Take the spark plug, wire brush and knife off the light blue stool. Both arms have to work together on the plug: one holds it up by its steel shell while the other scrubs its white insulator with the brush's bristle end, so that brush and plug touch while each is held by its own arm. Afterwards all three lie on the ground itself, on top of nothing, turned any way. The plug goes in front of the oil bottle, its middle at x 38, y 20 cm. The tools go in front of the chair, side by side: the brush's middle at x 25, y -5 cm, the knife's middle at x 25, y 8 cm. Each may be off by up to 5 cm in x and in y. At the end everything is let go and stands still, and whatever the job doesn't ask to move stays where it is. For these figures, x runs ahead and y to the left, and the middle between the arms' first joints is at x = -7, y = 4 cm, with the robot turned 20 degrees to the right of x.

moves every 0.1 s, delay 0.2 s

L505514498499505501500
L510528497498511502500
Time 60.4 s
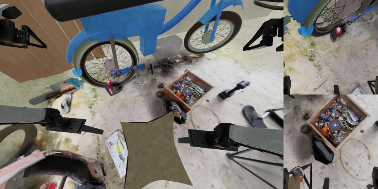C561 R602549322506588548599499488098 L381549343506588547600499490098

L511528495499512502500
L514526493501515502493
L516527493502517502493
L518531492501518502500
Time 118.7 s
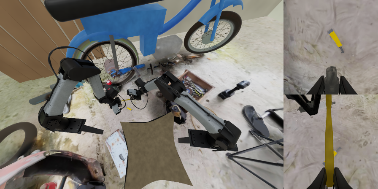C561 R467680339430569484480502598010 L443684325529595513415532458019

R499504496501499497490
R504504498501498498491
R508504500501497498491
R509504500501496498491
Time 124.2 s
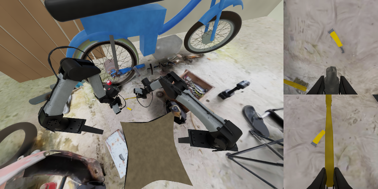C561 R481692350432573494490498599010 L444684328530595513416532456019

R507531487492514501490 L474527515494485508490
R508531486492515501490 L474527517494484508490
R509529488494517501490 L474528520494483508490
R506521491494515502490 L476525517495485507490
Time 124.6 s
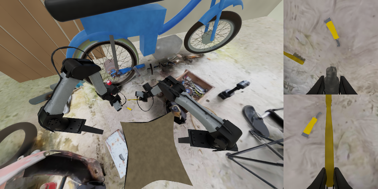C561 R485705348437577505506498600010 L439690334523597511421525444019

R509523489494517503490 L474527518495483508490
R510524490495519504490 L471530518493482509490
R508518490494515505490 L475526515495485507490
R511519487494515505490 L474527517495484507490
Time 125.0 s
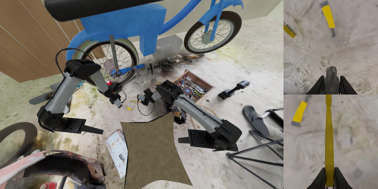C561 R490714346442579519524495597010 L434697342516598508430517431019

R511517489496517506490 L473530517494483508490
R507511492496514506490 L476528514495485507490
R506512490495511506490 L475530513495485508490
R503509492496509507490 L475534513494485508490
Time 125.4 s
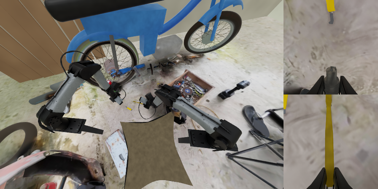C561 R496723342448581528540494591010 L428704349510599505440510420019

R501506494496508508490 L475535514495486508490
R499504493496504508490 L476539511496487507490
R496502494496501508490 L479541507497490506490
R495501494496499508490 L482541504497492505490
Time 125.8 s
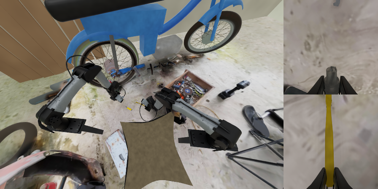C561 R500728340451581533549494587010 L424713356504600501451503413019

R495501494496499507490 L483533498497494505490
R495500495496499507491 L485528496498496504490
R495500495496499507491 L488526496498497504490
R495500495496499507491 L488525495498497503490
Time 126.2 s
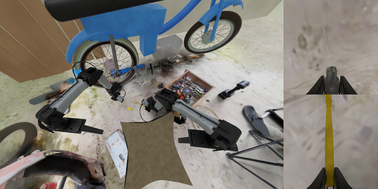C561 R500728340450580534550494586010 L422722359502600500455501411019

R495500495496498506490 L487524493498498503490
R495499495496498506491 L487521492498498503490
R495499495496498506491 L488518492498498503490
R495499496497498505491 L489517492498498503490
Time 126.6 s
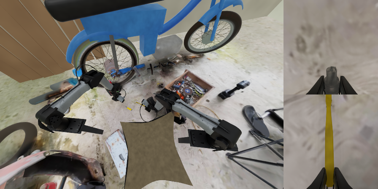C561 R500728340450579534551495586010 L422727360502600500456501410019

R495498495497497504491 L489517491498498503490
R495498496498497503490 L488518490498498503490
R496497499499498502490 L488517489497498504490
R497497501 L488515489497498504490
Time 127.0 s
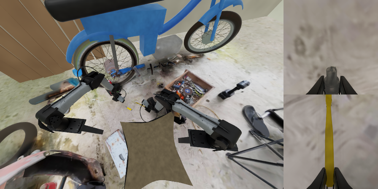C561 R499729338447579531550499587010 L422729360503600501456502410019

R498497503 L488512491498498503490
R499497504 L489510492498498503490
R499497505 L489510491498498503490
R499497504 L489510491498498503490
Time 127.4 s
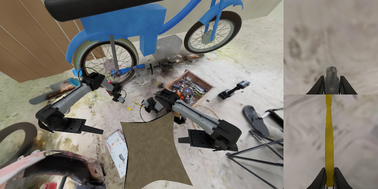C561 R498729337446579530549501587010 L422731360502600500456501410019

R499497504 L488510490498498503490
R500497504 L489508491498499503490
R499497504 L493505495
R499497504 L497501499
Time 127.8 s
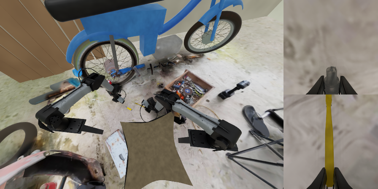C561 R498729337446579530549501587010 L420733358500600498457499410019

R500498504 L500500502
R499497504
R499498503
R499498503
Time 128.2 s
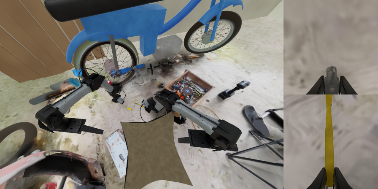C561 R499729337446579530549500587010 L419733358499600498457498410019

R499498503
R499498502
R499498502
R499498502
R499498502
R499498502
R499498502
R499498502
R499498502
R499498502
R498498501500500500540 L501500499500500500540
R498498501500500500540 L500500499500500500540
R498498501500500500526 L500500499500500500540
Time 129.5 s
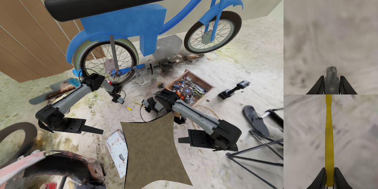C561 R499729338446579530549500587024 L419733358499600498457498410029

R498498501 L500500499500500500518
R498498501 L500500499500500500511
R498498501
R498498501
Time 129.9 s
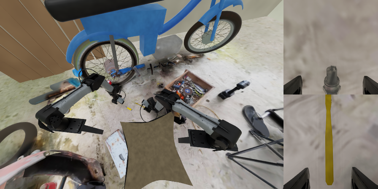C561 R499729338446579531549500587050 L419733358499600498457498410074

R498498501
hold
hold
hold
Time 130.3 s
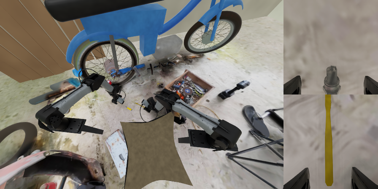C561 R498728338446579531549500587050 L419733358499600498457498410074

R497497502 L501496502
R495493505 L503492506
R493480507 L504479509
R491468508 L506467513
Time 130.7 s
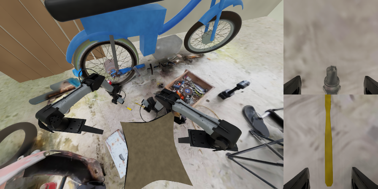C561 R498728338447579530549500587050 L419733357499600497457497410074

R495459504 L507453515
R499457500 L509442522505500498500
R502465496 L510445524506500497500
R503474495 L509453522506500498500
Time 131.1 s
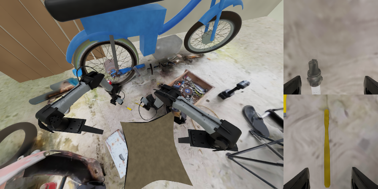C561 R496715341446579531549500587050 L417725353497600492457492410074

R503488494 L507470517505500498500
R503497495 L506481514504500498500
R502501496 L506486513503500499500
R502501497 L507486515504500499500
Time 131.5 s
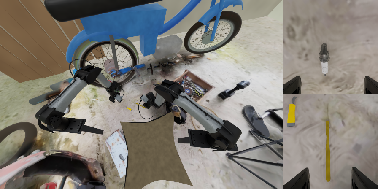C561 R497708340446579531549500587050 L418717355498600494457494410074

R501501497 L507486517504500498500
R501501497 L507486517504500498500
L506487515504500499500
L505491511
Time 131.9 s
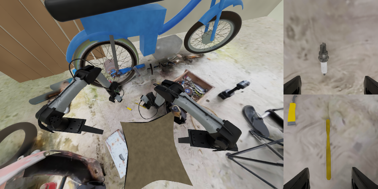C561 R497708340446579531549500587050 L418716356498600495457495410074

L502496504
hold
L499502497
L499502498
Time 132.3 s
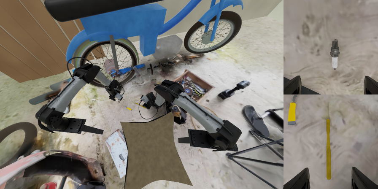C561 R497708340446579531549500587050 L420713360499600498457498410074

L499502498
hold
hold
hold
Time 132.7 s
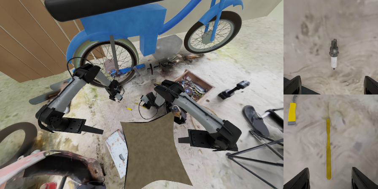C561 R497708340446579531549500587050 L419713359499600498457498410074

hold
hold
hold
hold
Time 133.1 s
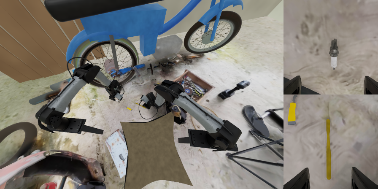C561 R497708340446579531549500587050 L419713359499600498458498410074

hold
hold
hold
hold
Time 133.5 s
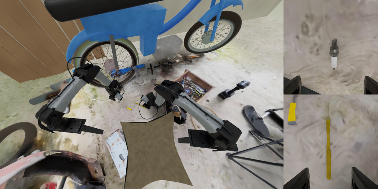C561 R497708340446579531549500587050 L419713359499600498458498409074

done
